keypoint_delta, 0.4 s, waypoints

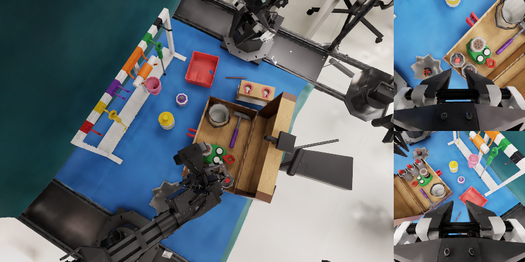R 120 610 456, -61 71 -36, -52 -1 86, 29. L 9 746 54, -15 94 32, 89 -1 45, 31. Camera 891, 0 97 25, 100 0 0

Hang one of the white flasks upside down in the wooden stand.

R500500500502499496498499503 L491558519504501500495500497
